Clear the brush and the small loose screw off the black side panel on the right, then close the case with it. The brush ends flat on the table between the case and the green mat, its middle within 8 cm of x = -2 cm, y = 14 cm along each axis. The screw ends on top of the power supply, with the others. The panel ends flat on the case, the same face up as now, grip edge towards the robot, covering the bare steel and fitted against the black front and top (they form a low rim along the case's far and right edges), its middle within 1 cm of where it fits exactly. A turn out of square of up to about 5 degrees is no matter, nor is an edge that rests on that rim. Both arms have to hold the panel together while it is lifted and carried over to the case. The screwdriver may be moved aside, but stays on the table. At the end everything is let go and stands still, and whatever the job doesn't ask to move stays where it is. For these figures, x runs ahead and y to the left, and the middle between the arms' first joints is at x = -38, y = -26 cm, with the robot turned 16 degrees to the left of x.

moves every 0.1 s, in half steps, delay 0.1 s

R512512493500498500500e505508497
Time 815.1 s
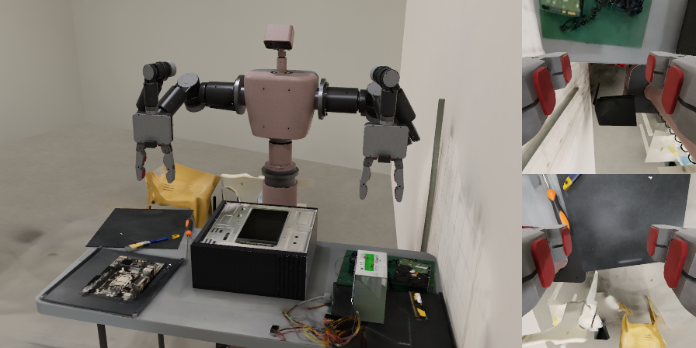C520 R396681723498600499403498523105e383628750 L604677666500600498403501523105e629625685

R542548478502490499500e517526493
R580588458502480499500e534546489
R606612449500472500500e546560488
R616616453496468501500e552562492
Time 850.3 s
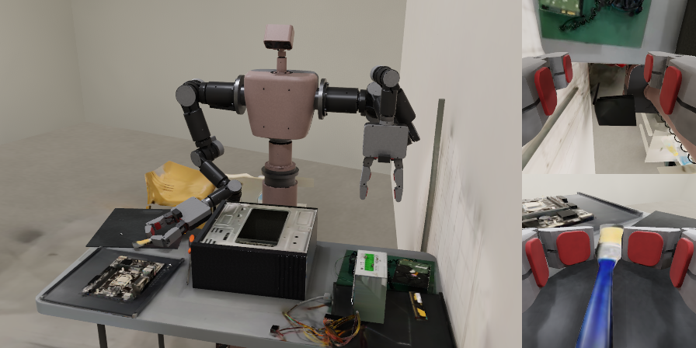C520 R391726678422530446443501582000e435676777 L603677666500600498403501523104e629625685

hold
hold
hold
hold
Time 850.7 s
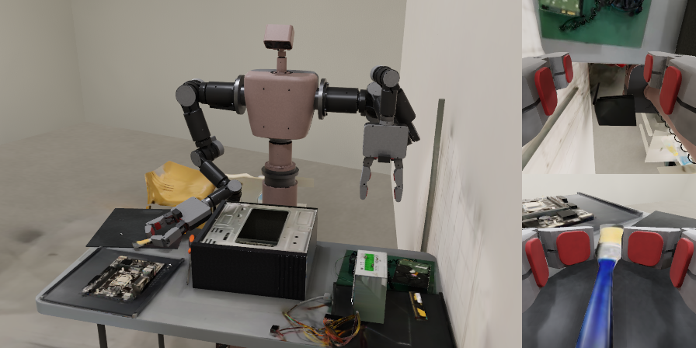C520 R391726678422530446443501582000e435676777 L603677666500600498403501523105e629625685

hold
hold
hold
hold
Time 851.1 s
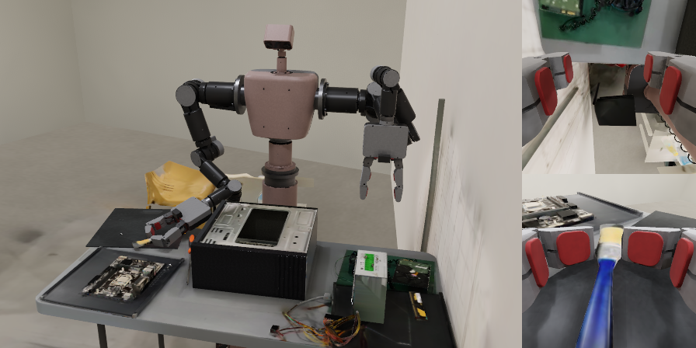C520 R391726678422530446443501582000e435676777 L603677666500600498403501523105e629625685

hold
hold
hold
hold
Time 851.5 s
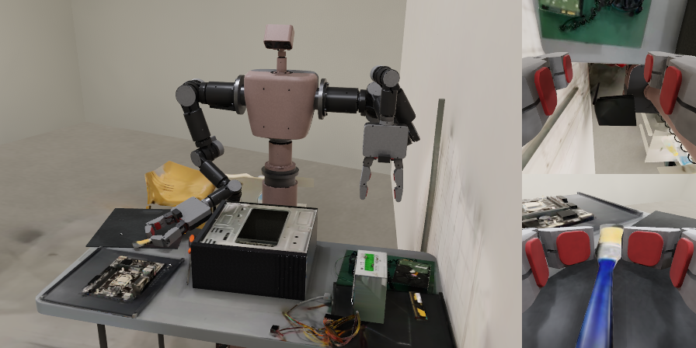C520 R391726678422530446443501582000e435676777 L603677666500600498403501523106e629625685

hold
hold
hold
hold
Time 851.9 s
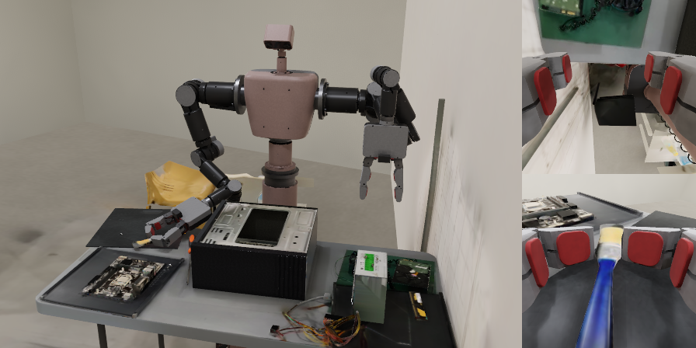C520 R391726678422530446443501582000e435676777 L603677666500600498403501523105e629625685

hold
hold
hold
hold
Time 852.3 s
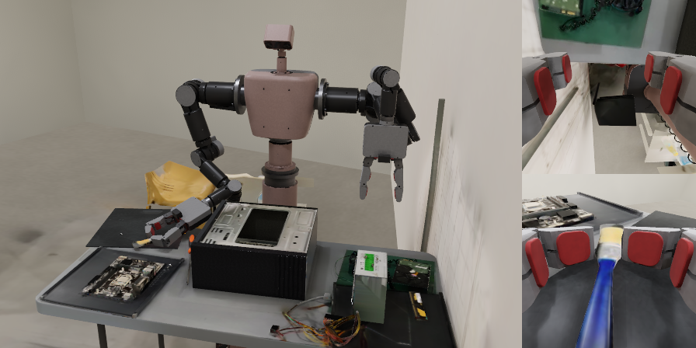C520 R391726678422530446443501582000e435676777 L603677666500600498403501523105e629625685

hold
hold
hold
R500488500
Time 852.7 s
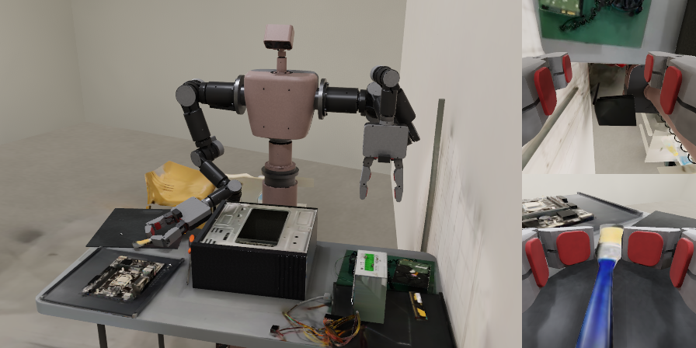C520 R391726678422530446443501582000e435676777 L603677666500600498403501523104e629625685

R500476500
R500474500e508504514
R500474500e510504514
R499476502
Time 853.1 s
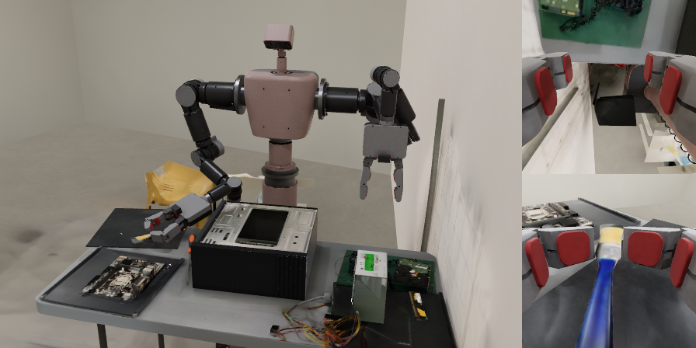C520 R391720678422530446443500582000e435677779 L603677666500600498403501523104e629625685

R500474500
R502472499
R500474500
R500488500
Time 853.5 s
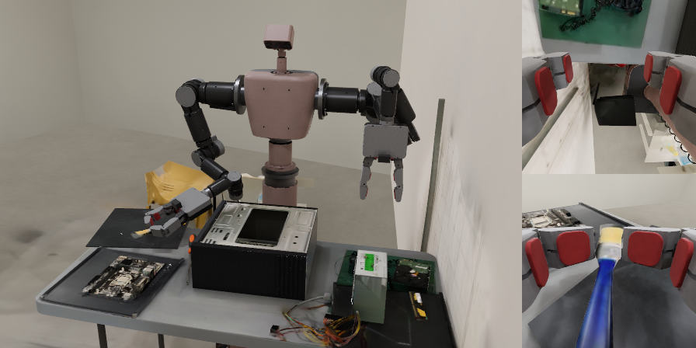C520 R391715678422530446443501582000e435677780 L603677666500600498403501523104e629625685

hold
hold
hold
hold
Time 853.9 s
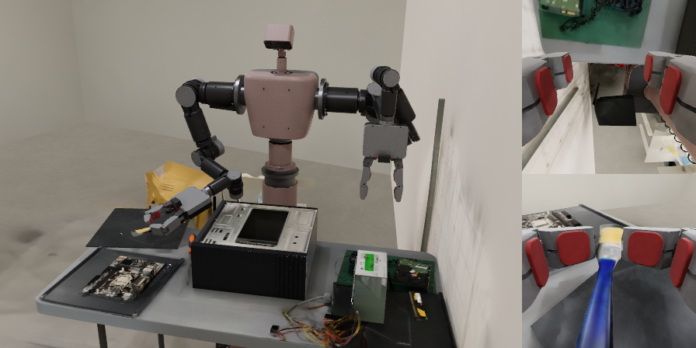C520 R391714678422530446443501582000e435677780 L603677666500600498403501523105e629625685

hold
R503490481498496501500e495500495
R514462430490484503500e479498485
R532424371481468505500e458494474
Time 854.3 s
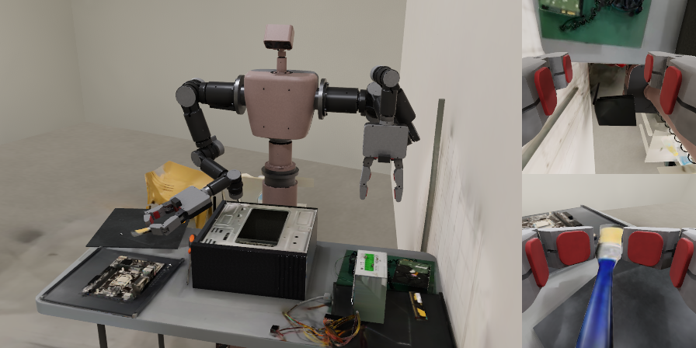C520 R392712674423529443441502581000e433677779 L603677666500600498403501523105e629625685

R551390335476454511500e441490464
R572364328473448515500e431482458
R589352344474446519500e428476455
R602356371479446522500e429470459
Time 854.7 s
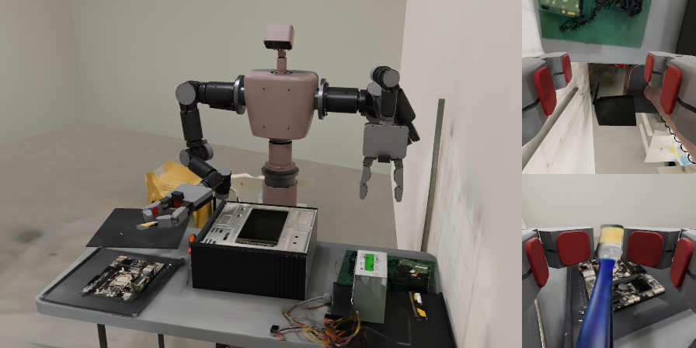C520 R406687640447510416416508553000e422674772 L603677666500600498403501523106e629625685

R597374406483454523500e439470465
R581406439489466520500e453472471
R548446469495480512500e471482483
R516480490497492505500e488494495
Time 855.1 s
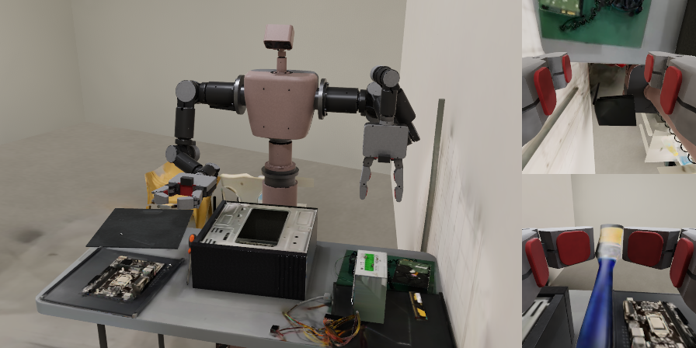C520 R427662621477494403403498523000e410668765 L603677666500600498403501523104e629625685

R499496498
R500500500
hold
hold
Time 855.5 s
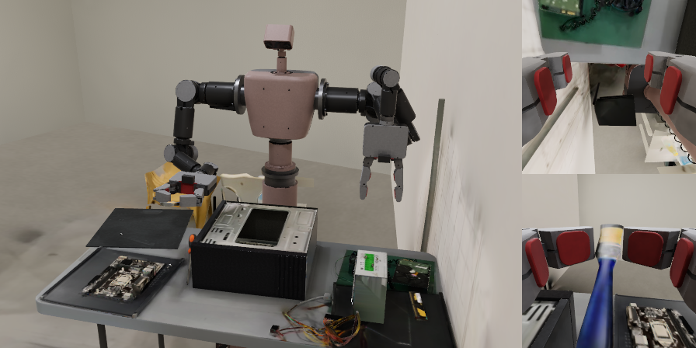C520 R427662621478493403403497522000e409668764 L603677666500600498403501523104e629625685

hold
hold
hold
R503502495502498499500e498498499
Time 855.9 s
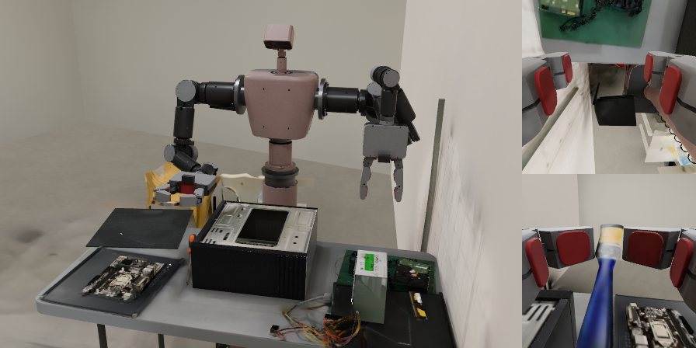C520 R427662621478493403403497522000e408668764 L603677666500600498403501523104e629625685

R514506484504492501500e490494494
R528508472508486500500e480486489
R538510463511478501500e471478485
R549506460513472501500e462472483
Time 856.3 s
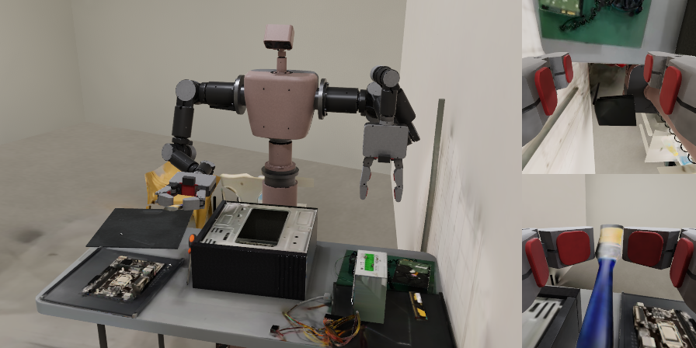C520 R432664616487498401401496513000e405665763 L603677666500600498403501523104e629625685

R559500464513468501500e459466480
R565488470511466501500e457460478
R566478482510464499500e456456481
R572466497510462497500e455454485
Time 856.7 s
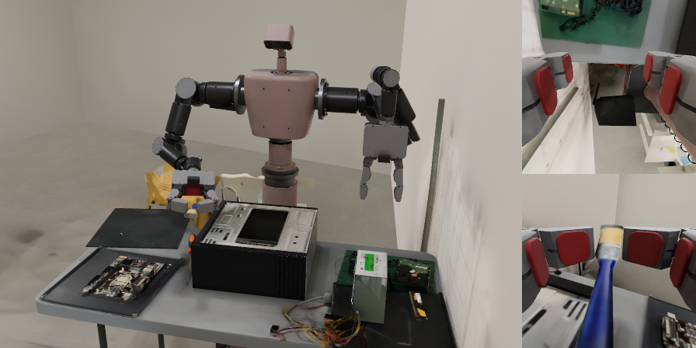C520 R447664609513508401401495487000e397658759 L603677666500600498403501523105e629625685

R571456510506464498500e457454487
R565446518503466497500e462454489
R554444525501468498500e467458492
R545446527499474496500e472466497
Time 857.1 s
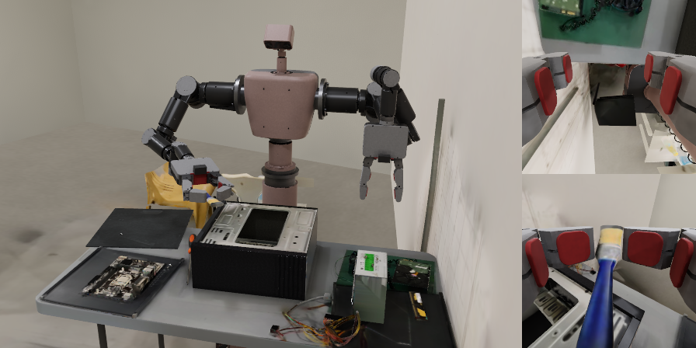C520 R465653613543512411410499457000e388648756 L603677666500600498403501523106e629625685

R531456523499482498500e481474497
R519474516500490500500e489484499
R505490505e498498501
hold
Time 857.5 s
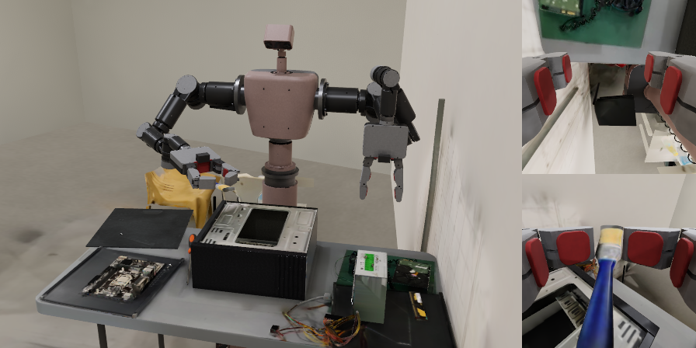C520 R469646617551511415414499449000e384643755 L603677666500600498403501523106e629625685

hold
hold
hold
hold
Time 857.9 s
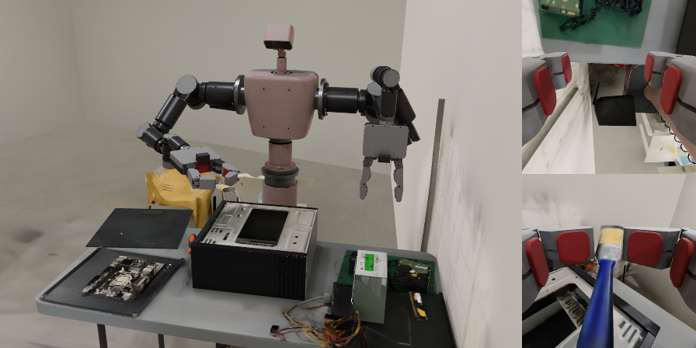C520 R469647617551511415414500449000e384643755 L603677666500600498403501523105e629625685

R503504505500498500500e501502502
R514518515501492504500e499502504
R528536528504484507500e495500505
R539550544505478509500e493500506
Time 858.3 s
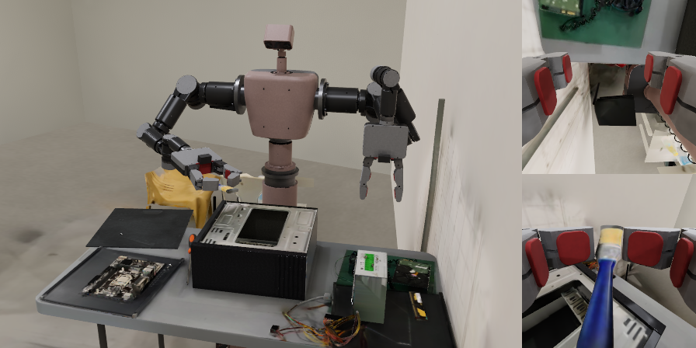C520 R472650619555513417417499444000e384644756 L603677666500600498403501523105e629625685

R545560558505472511500e492504510
R547568574507468511500e490502511
R542572586507466511500e489500511
R538570597506466509500e489500511
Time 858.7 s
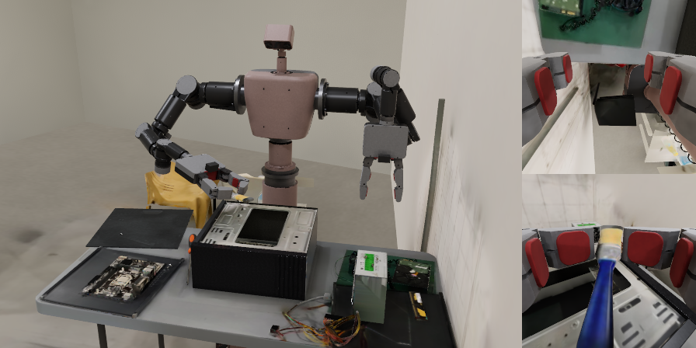C520 R482663634571521433432495427000e382644758 L603677666500600498403501523104e629625685

R532564605506466507500e489500511
R526558611508464506500e490500511
R516546606507468504500e492500508
R511534594507472502500e492500508
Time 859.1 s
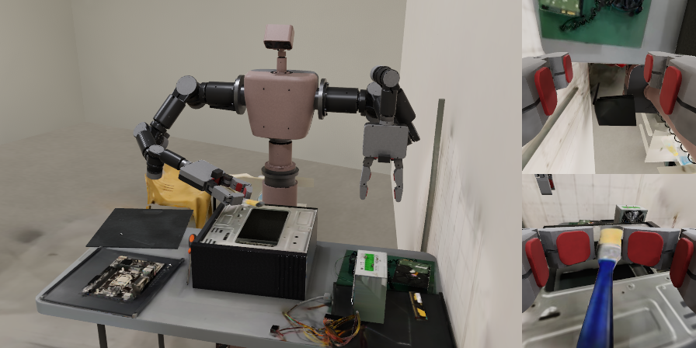C520 R489677658585528456455496411000e380644760 L603677666500600498403501523104e629625685

R505526581506476500500e493500506
R501516560502484499500e494500508
R499508533502492499500e495500505
R499504513e498500501
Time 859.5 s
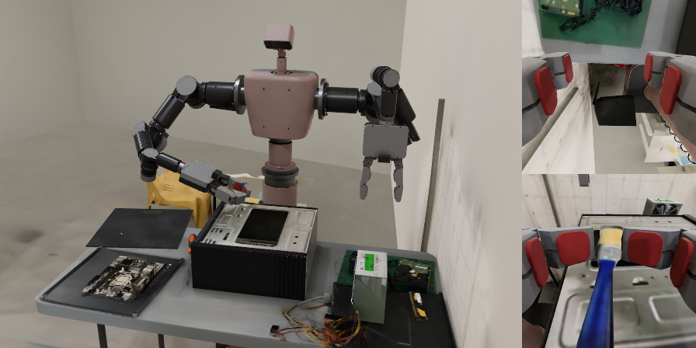C520 R490682675591530471470499405000e378644762 L603677666500600498403501523104e629625685

hold
hold
hold
hold
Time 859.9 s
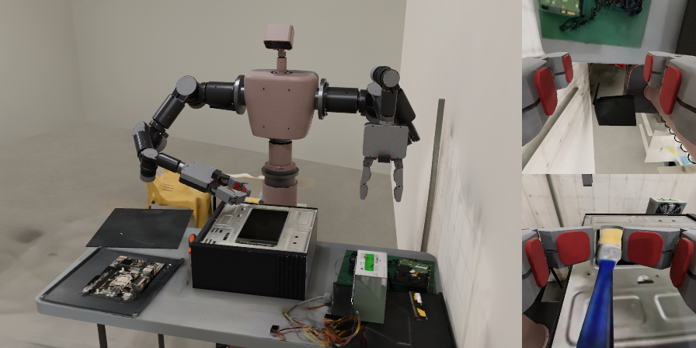C520 R490682675591530471470499405000e378644762 L603677666500600498403501523105e629625685

hold
hold
hold
hold
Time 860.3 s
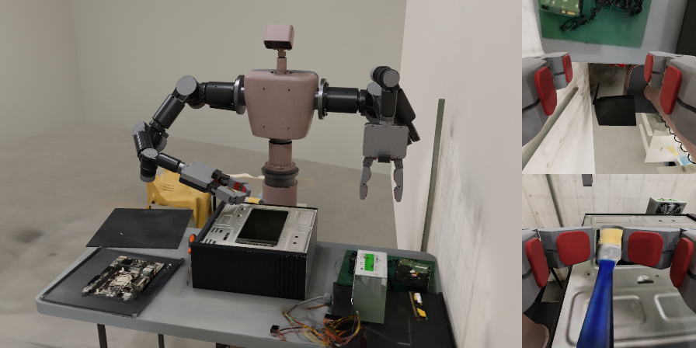C520 R490682675591530471470499405000e378644762 L603677666500600498403501523105e629625685

R500512500
R500524500
R500528500
R500526500
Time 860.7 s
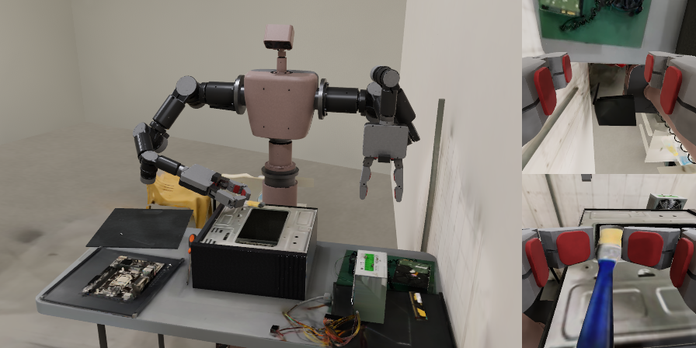C520 R490687675591531471470499405000e379646762 L603677666500600498403501523106e629625685

R500518500e516524504
R502506499500500500540e514520505
R502498499500500500540
R500486500500500500540
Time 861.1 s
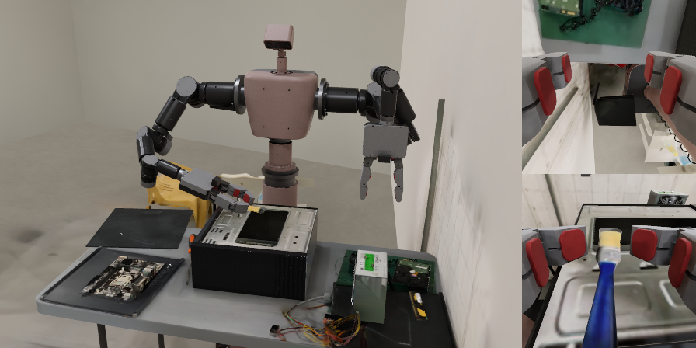C520 R490688675591531471470500405044e381648762 L603677666500600498403501523104e629625685

R500476500500500500533
R500472500500500500516
R500472500
R500472500498500501537
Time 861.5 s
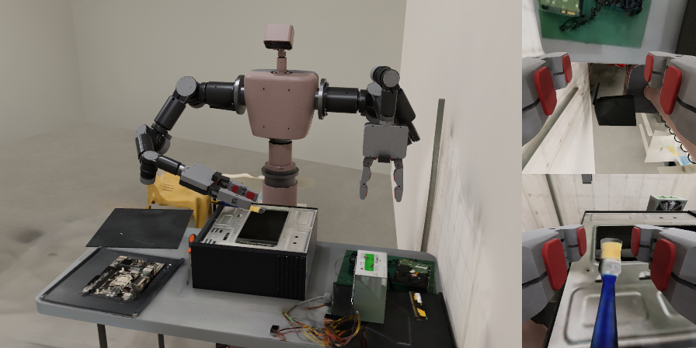C520 R490682675591530471470500405074e380646762 L603677666500600498403501523104e629625685

R500472500498500501536
R500474500500500500510e500498500
R500474500e499498498
R499470498
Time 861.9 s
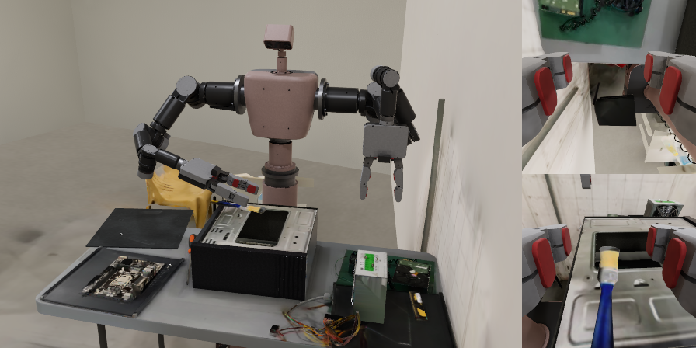C520 R490677675591530471469499405106e378645762 L603677666500600498403501523104e629625685

R498474501
R500488500
hold
hold
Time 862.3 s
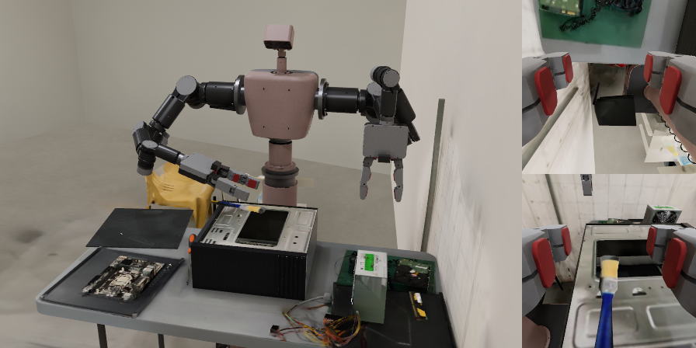C520 R490674675591530471470499405106e378643762 L603677666500600498403501523104e629625685

hold
hold
hold
hold
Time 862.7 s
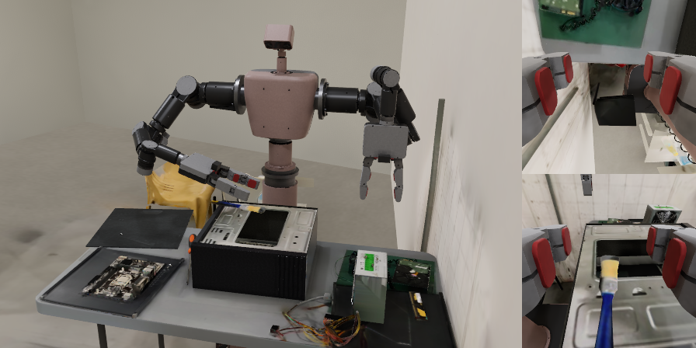C520 R490674675591530471470499405106e378643762 L603677666500600498403501523105e629625685

hold
hold
hold
hold
